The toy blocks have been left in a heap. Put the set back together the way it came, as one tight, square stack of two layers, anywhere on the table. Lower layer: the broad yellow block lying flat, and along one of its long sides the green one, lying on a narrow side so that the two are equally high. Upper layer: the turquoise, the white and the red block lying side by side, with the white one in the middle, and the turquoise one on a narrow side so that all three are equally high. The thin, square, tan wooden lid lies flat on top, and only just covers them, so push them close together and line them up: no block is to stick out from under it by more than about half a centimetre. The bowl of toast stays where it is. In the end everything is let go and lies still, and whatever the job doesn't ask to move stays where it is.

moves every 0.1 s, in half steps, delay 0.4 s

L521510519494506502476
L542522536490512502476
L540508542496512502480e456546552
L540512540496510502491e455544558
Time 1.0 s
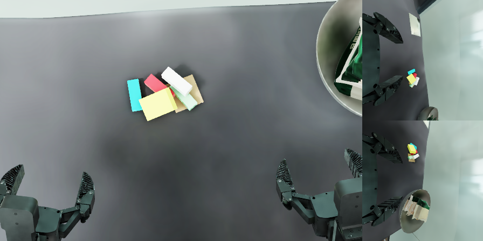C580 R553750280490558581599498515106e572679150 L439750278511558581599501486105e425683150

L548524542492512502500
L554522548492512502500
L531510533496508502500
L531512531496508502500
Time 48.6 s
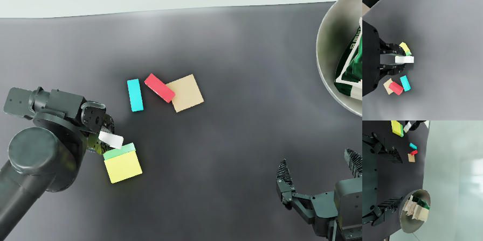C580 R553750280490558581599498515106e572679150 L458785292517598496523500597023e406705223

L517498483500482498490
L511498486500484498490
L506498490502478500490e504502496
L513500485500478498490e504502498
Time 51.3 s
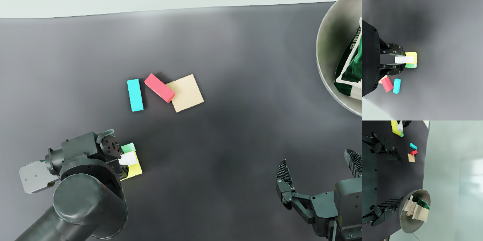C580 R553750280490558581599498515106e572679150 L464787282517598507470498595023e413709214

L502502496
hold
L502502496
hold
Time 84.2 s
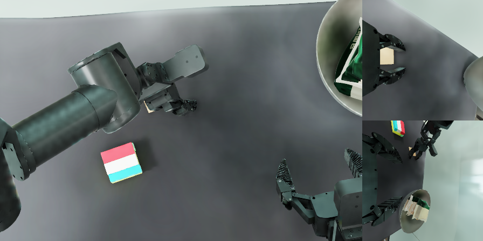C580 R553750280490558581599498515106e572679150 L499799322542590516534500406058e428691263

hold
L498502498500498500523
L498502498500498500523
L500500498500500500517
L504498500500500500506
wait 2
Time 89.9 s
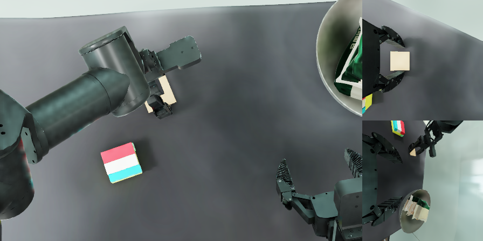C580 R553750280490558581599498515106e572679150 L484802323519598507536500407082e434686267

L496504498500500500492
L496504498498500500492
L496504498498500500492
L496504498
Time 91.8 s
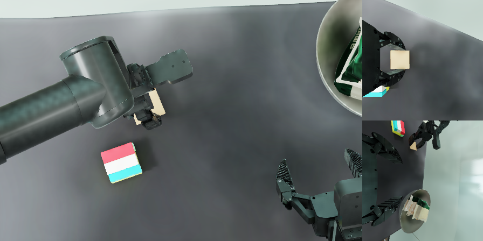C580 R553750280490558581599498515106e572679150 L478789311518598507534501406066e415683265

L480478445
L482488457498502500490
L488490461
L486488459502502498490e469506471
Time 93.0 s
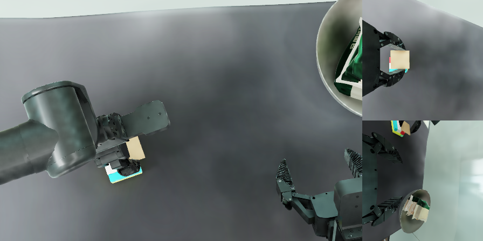C580 R553750280490558581599498515106e572679150 L468782289519598507531500405066e397683253

L497500486
L495500486
L499500488
L500500494
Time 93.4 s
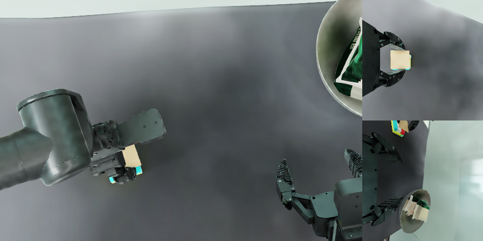C580 R553750280490558581599498515106e572679150 L466783285519598507531500405066e395682251

hold
hold
hold
L502506500500502498490
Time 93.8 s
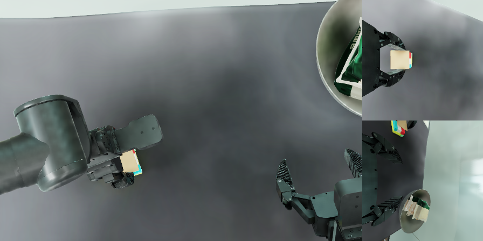C580 R553750280490558581599498515106e572679150 L466783283519598506531500405066e394682250

L502512500
L496516500
L498514502502502500490
L502514500
L502516498
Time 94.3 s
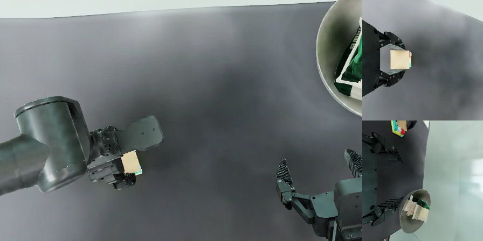C580 R553750280490558581599498515106e572679150 L466784283520598506530500405066e394683250

L502510498
L502504498
hold
hold
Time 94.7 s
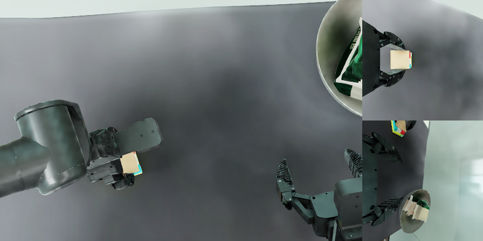C580 R553750280490558581599498515106e572679150 L466787284520598507529501404066e394683250

hold
hold
hold
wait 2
L500500500500500500514
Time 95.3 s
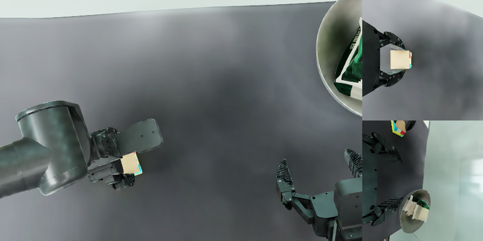C580 R553750280490558581599498515106e572679150 L466788283520598507529501404066e394683250

L500500500500500500512
L500500500500500500508
hold
L500490500
L500480500
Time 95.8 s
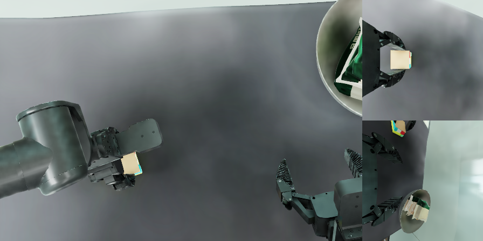C580 R553750280490558581599498515106e572679150 L466788283520598507529501404074e394683250

L498462500
L494450504
L488436499
L480430493
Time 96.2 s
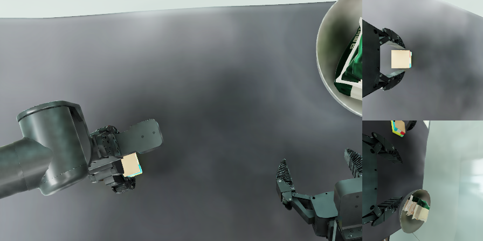C580 R553750280490558581599498515106e572679150 L466786282520598506529500404076e393683250

L476442491
L478454489
L486474495
L494490504
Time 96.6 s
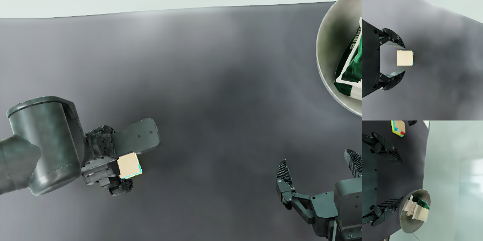C580 R553750280490558581599498515106e572679150 L464775280520598506529500404076e390679249

L498498504
L498498502
L498498502
L498498502
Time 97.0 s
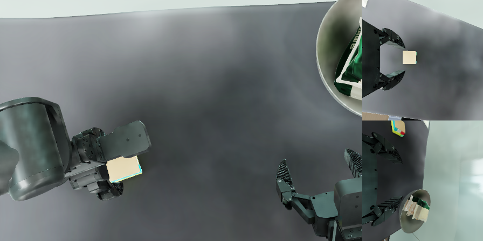C580 R553750280490558581599498515106e572679150 L461769279520598506529500404076e386676247

L498498502
hold
hold
hold
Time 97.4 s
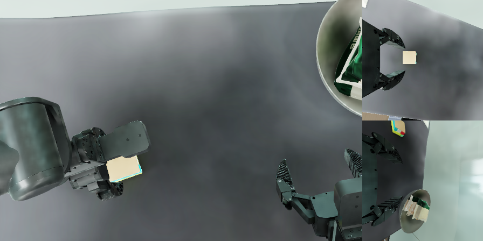C580 R553750280490558581599498515106e572679150 L461769279520598507529500404076e386676247

hold
hold
hold
hold
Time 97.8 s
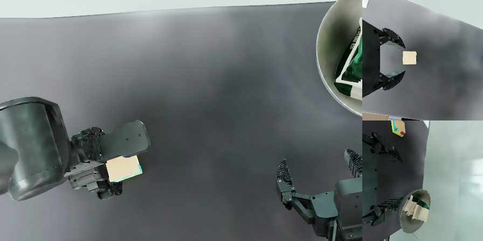C580 R553750280490558581599498515106e572679150 L461769279520598507529501404076e386676247

hold
hold
hold
hold
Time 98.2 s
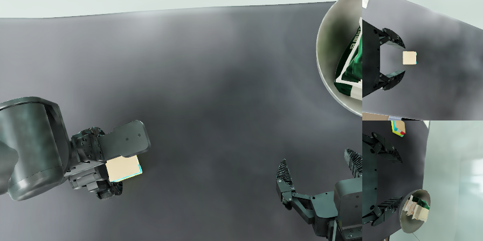C580 R553750280490558581599498515106e572679150 L461769279520598507529501404076e386676247

done
